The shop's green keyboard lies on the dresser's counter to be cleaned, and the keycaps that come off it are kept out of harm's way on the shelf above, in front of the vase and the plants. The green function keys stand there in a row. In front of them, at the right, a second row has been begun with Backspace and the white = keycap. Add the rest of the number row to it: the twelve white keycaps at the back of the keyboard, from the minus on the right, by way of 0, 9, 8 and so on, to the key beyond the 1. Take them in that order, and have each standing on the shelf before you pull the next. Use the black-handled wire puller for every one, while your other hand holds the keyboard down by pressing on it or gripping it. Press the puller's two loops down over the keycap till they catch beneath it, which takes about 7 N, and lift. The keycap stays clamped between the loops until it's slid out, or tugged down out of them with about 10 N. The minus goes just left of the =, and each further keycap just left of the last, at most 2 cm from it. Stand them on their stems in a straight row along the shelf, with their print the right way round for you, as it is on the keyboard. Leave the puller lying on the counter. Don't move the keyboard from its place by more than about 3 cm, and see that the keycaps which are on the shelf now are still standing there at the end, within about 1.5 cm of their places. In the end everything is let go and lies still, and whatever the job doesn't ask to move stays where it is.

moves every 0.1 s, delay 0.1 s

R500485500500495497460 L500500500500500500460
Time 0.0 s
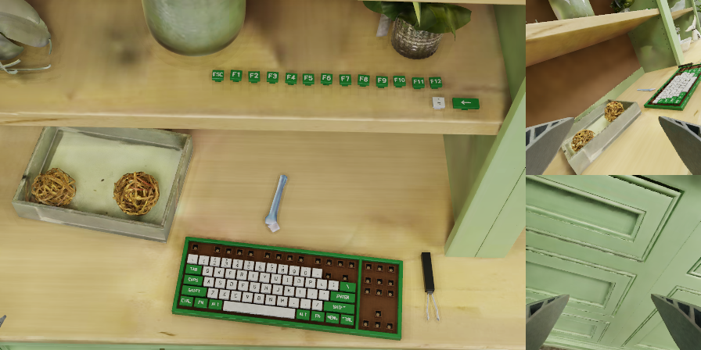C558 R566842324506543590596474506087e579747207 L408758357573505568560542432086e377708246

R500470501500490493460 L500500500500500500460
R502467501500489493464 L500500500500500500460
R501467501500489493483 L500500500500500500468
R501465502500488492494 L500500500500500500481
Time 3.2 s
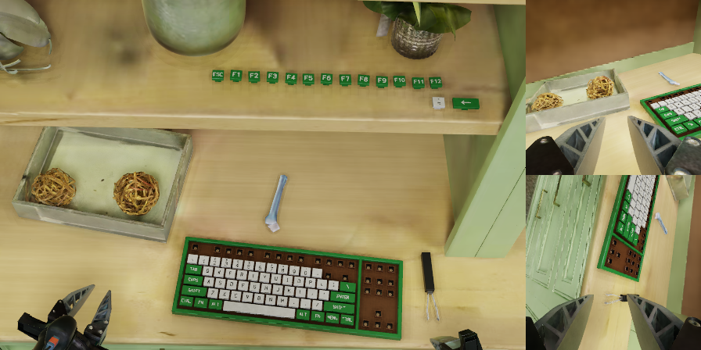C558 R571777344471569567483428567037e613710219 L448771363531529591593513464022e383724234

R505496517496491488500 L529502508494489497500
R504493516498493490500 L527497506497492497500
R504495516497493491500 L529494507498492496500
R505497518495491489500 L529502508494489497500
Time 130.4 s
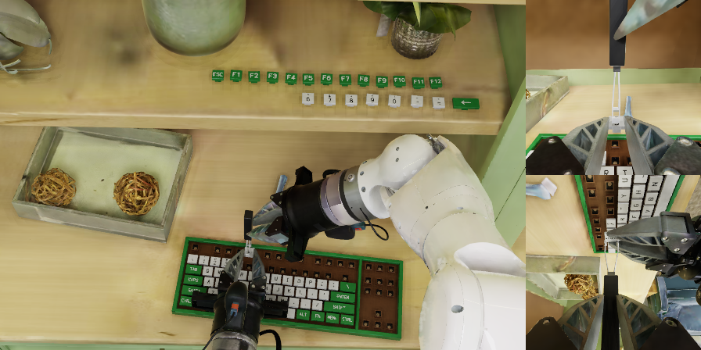C558 R500760386428568510486500401014e557669311 L502783385513517598599498487014e425760269

L496487472
L495478473501500500490
L496479480
R499503500 L497477490502500500490
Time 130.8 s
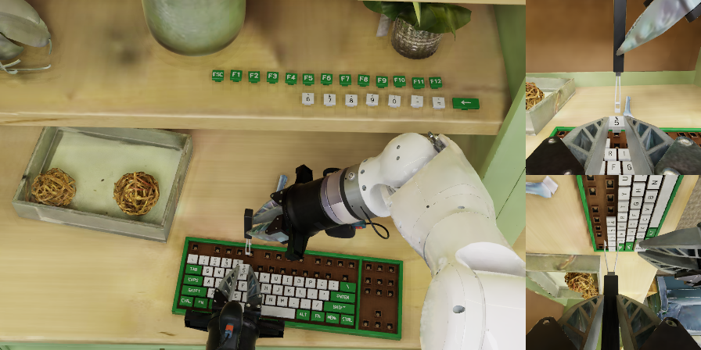C558 R500760386428568510486500401014e557668311 L500777375513516598599499487014e421760264

R498505500 L495469497503500500490
R497506500 L495462500504501500490
R498504501 L495474501
R497504501 L495474501502500499490
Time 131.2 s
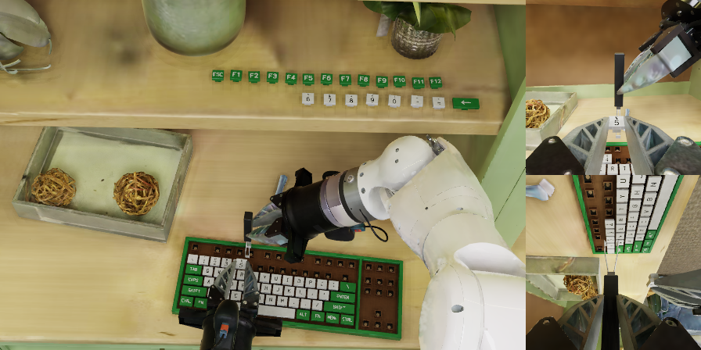C558 R500762385428568510486499401014e557669311 L499766373514513598599499486014e417759264

R497505502 L495468501502500500490
R496506501 L495459502504500499490
R497504501 L496472501
R497504501 L498473502
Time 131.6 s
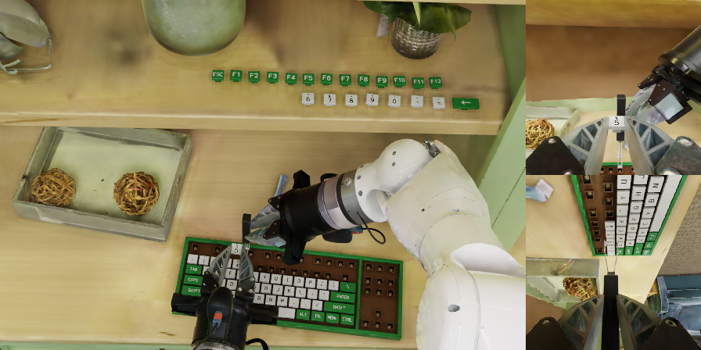C558 R499764385428568510486499401014e556670312 L497754373514510598599499486014e416757266

R497504502 L500468504502500500490
R496505501 L502458506504500499490
R497504501 L502473503e508502505
R497504501 L504472505e513503507
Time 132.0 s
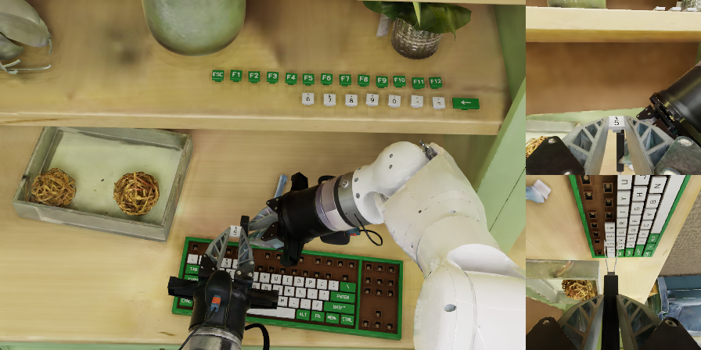C558 R498765385428568510486499401014e556672312 L497742375514508599599500486015e417757269

R497505501 L508469507501499500490
R496506501 L509460509
R497504501 L508473505
R497503501 L509474507
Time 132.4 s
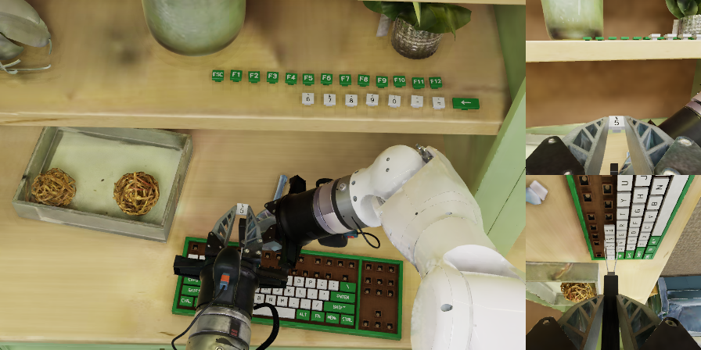C558 R498767385428568510486499401014e555673312 L500731378513507599599501487015e424757274

R497504502 L513472511
R496506501 L515465513501499499490
R497504501 L510476509
R497504501 L512477510
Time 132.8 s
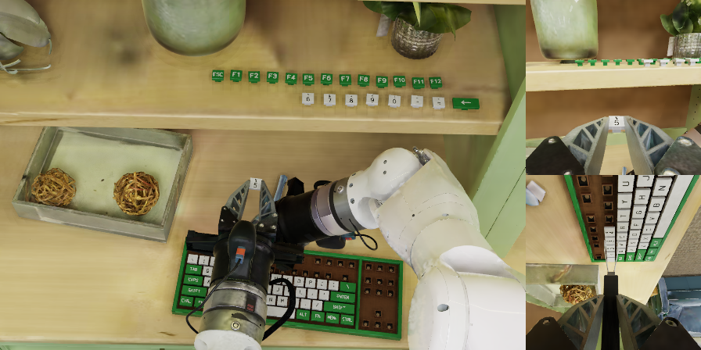C558 R497769386428568510486499401014e555674313 L504721381513507599599501487015e433756281

R496504502 L514475514500498499490
R496506501 L517468516
R497504501 L512478510
R497504501 L508485517498498500490
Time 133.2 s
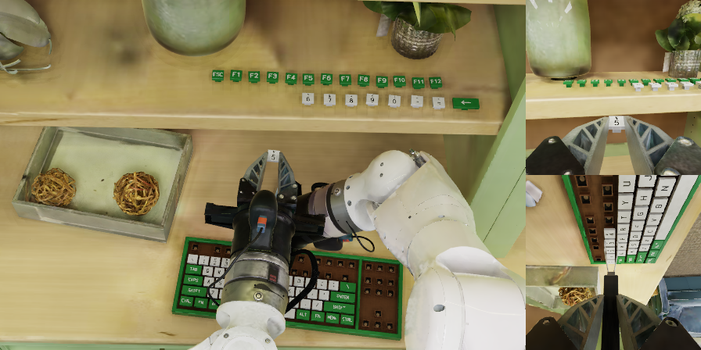C558 R496771386428568510486499401014e555675313 L510711386511507599599500489015e443753289

R496505501 L508488528496496500490
R496505501 L509484531496497499490e522476525
R497504501 L506489520497498500490e511481518
R498501501 L501494517498497500490
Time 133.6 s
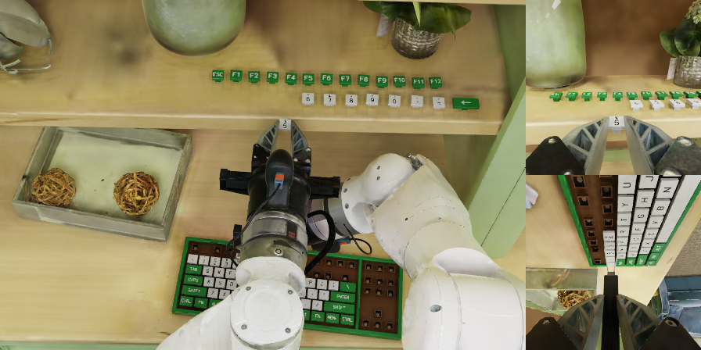C558 R496773386428568510486499401014e554677314 L513707396508512599600499492015e451747296

L502500518498498500490
L500500518498498500490
L501499514498499500490
L502499511498499500490
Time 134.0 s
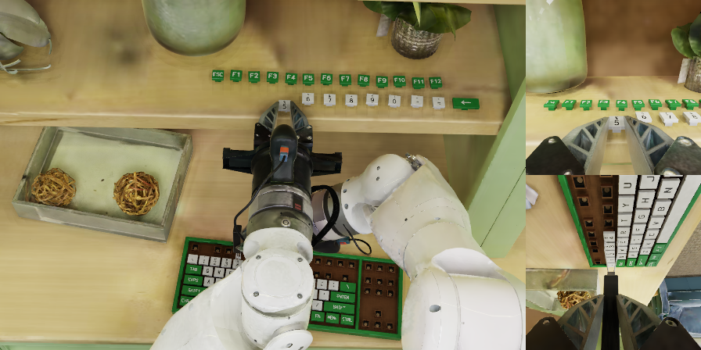C558 R496773386428568510486499401014e554677314 L513707403505515599600500495015e454742299

L501499509
L501499506e498492507
L501501504e495494505
L498504503
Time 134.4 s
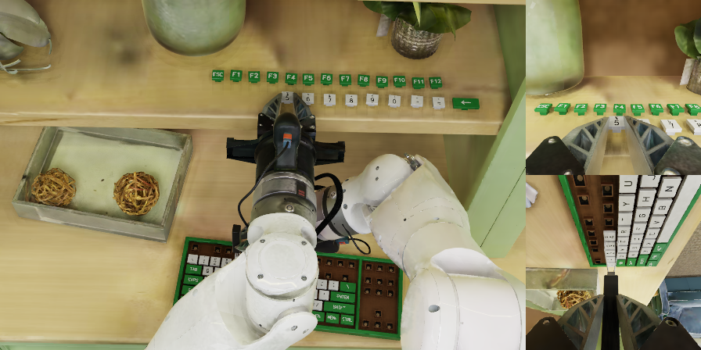C558 R495773386428568510486499401014e554677314 L514707406504517598600499496015e455740301

L498507502
Re495500500 L500507502
Re495500500 L500505501
R502502499 L499502500
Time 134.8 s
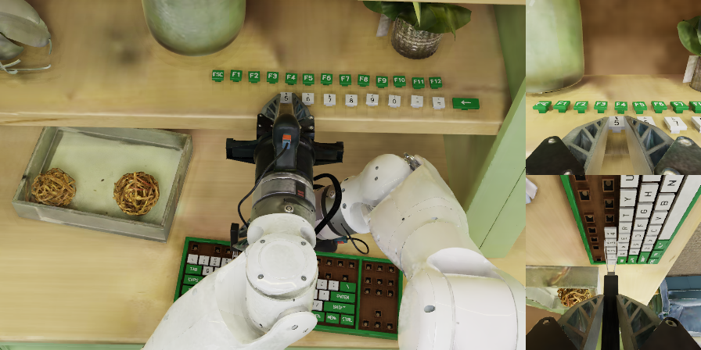C558 R495772386427568510486500401014e553677314 L514709407504517599600500496015e454740302

hold
hold
hold
hold
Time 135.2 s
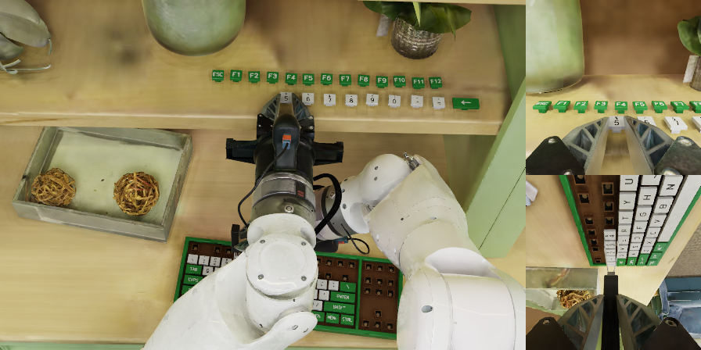C558 R495773386428568510486500401014e553677314 L514709407504517599600500496015e453740302

hold
hold
hold
L500501500499500500514
L500501500499500500508
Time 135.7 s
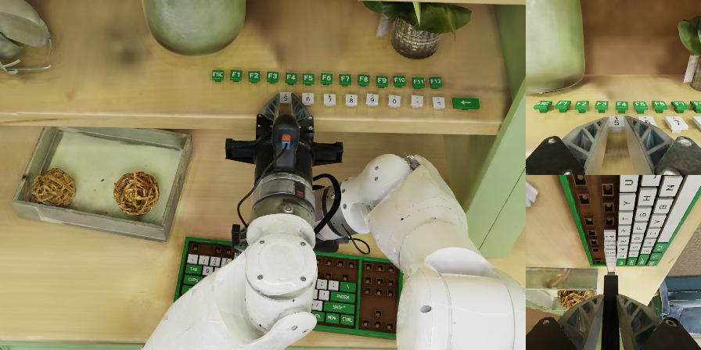C558 R495773386428568510486500401014e553677314 L514709407504517599600500496015e453740302

hold
hold
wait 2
L501495496
L500492491
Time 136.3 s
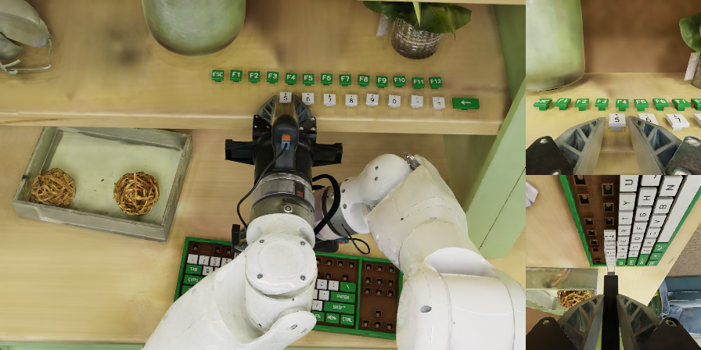C558 R495773386428568510486500401014e553677314 L513710407504518598600500496022e453740301

L501492481503501499500
L501496474505503499500
L498505469505504500500
L493508466505504500500
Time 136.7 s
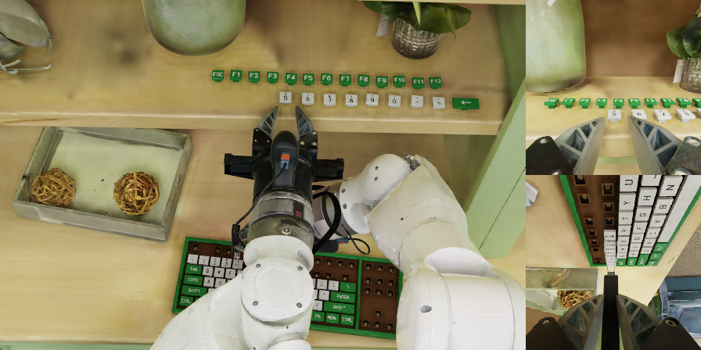C558 R495773386428568510486500401014e553677314 L514707399506513599600499494022e451743298

L492510467505504500500
L487517475503503500500
L484526481
L481529484
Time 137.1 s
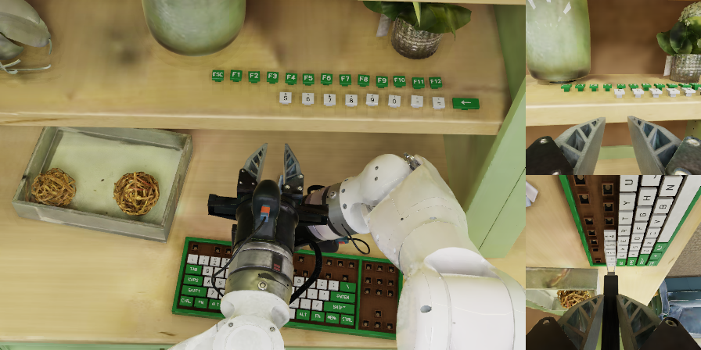C558 R495773386428568510486500401014e553677314 L509712388510508599599499490022e440750291

L482529486500502501500
L482530487
L480531488
L489520492
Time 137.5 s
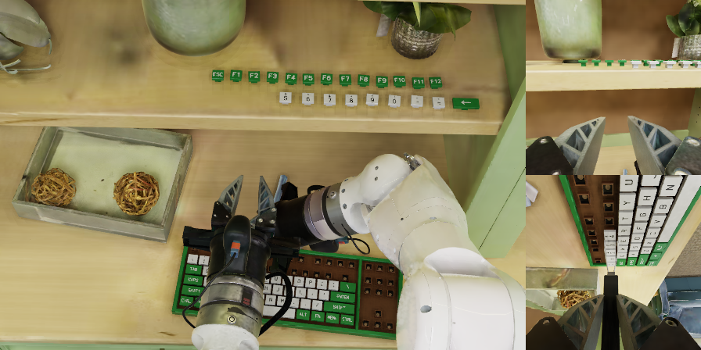C558 R495773386428568510486500401014e553677314 L501723382512507599599499488022e428754283

L490521493498501501500
L488526491498502500500
L484534491497502501500
L487535491496502502500
